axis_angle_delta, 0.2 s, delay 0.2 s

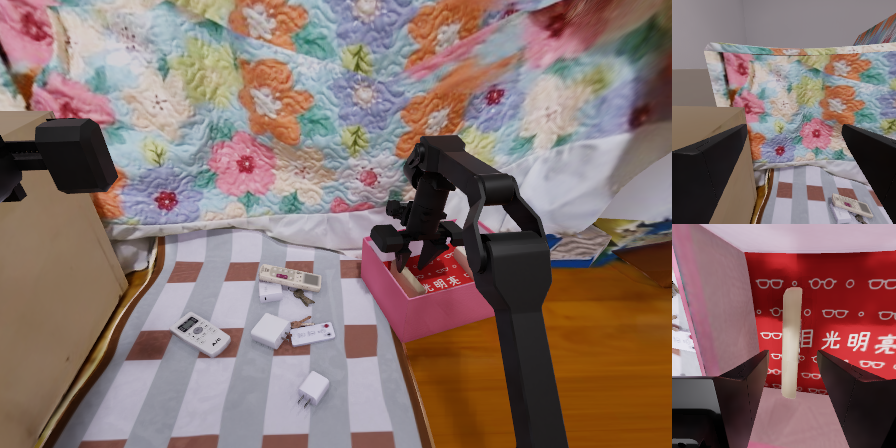R 447 -190 90, -6 14 -99, 30 -94 -15, 44. L 246 271 445, 100 9 4, 9 -100 -1, 86. Camera -121 -22 569, 84 -2 -55, -3 -100 0

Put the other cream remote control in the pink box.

right position: 0.0 0.0 0.8; gripper: 6.2
left position: 0.4 0.0 -0.3; rotation: -0.33 0.92 -0.24 1.0
